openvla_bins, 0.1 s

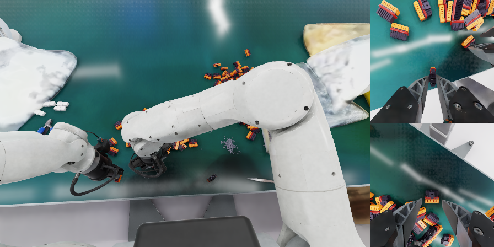R -115 140 690, 0 48 88, -84 47 -26, 44. L -247 186 645, 19 50 84, 96 7 -26, 14. Camera 713, 0 -48 -88

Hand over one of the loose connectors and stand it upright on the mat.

128 129 129 128 128 128 142 128 129 130 130 122 131 23
